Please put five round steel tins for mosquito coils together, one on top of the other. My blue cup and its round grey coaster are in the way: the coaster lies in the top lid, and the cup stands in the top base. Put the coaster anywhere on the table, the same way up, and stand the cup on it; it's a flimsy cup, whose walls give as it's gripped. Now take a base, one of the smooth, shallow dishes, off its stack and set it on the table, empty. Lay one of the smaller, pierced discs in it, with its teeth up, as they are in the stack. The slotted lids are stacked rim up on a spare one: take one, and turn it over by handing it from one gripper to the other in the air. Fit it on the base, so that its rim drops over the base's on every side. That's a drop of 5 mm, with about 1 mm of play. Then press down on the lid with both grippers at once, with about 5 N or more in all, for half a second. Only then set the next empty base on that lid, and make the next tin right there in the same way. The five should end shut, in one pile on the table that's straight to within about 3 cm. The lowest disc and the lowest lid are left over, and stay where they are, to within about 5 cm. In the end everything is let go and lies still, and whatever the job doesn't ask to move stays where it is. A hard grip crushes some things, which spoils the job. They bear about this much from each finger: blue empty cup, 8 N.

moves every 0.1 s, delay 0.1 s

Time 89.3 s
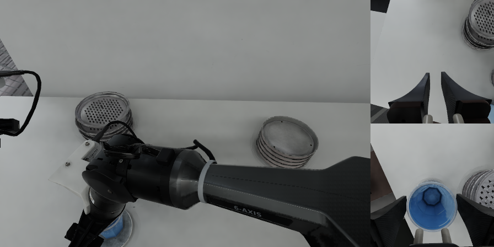C545 R461605290467594513537500593087 L409584313486589543597505522017

R524469508499502498500 L517506508496511500500
R529473511499502497500 L517506508496511500500
R536484513499504496500 L517506507496511499500
R541495514498504495500 L517506507495511499500
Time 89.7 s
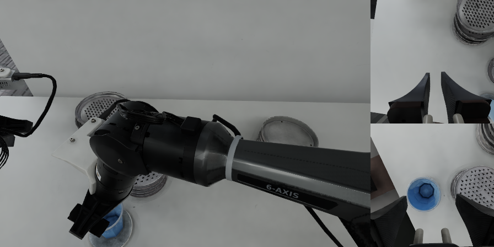C545 R468595294468594514540500592087 L413585315490590542599506511017

R544503515497505494500 L517506507495511499500
R533504511498503495500 L514505505496509500500
R532504511498504495500 L514505505496509500500
R535503512498505495500 L515505505496509500500
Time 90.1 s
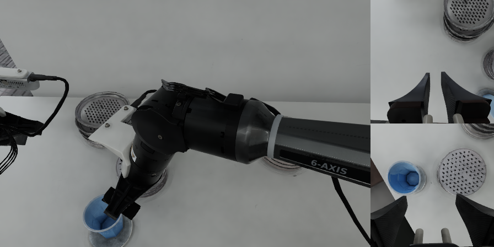C545 R479595298472595514545500589087 L417586317494592540600507500017

R541504514497506495500 L517506506496511499500
R533504511497504496500 L514505504496508499500
R533505511497504496500 L514505504496509499500
R535506511497505496500 L516505504496509499500
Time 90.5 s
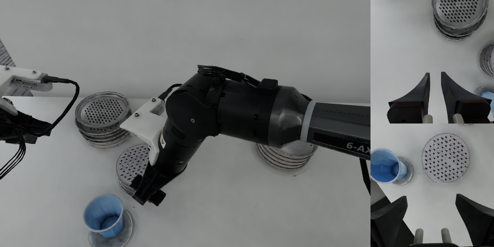C545 R490595303476596514550500586087 L421587319497593538599507491017

R541507514497507495500 L518505505496511499500
R532507510497505496500 L515504504496508499500
R531507510497506497500 L515505503496509500500
R535507511497506496500 L516505504496509500500
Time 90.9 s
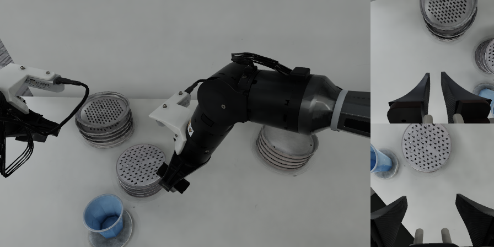C545 R501595308479597515557500582087 L425588322501593536598507481017

R540507514497508496500 L518505504496511500500
R531507511497506497500 L514504503496508499500
R532508510497506497500 L515504502496509499500
R534509511497507497500 L516504503496510499500
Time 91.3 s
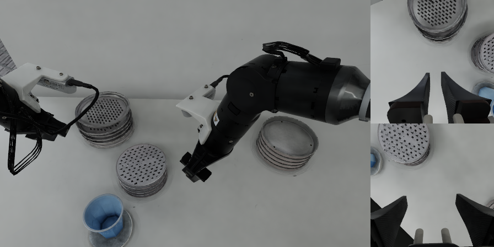C545 R514595313482597515564500577087 L429589324504594533595507470017

R540509514497509497500 L519505504496511499500
R530509510497507498500 L516504502496508499500
R531509510497507498500 L516504502496508499500
R533509511496507498500 L517504502496509499500
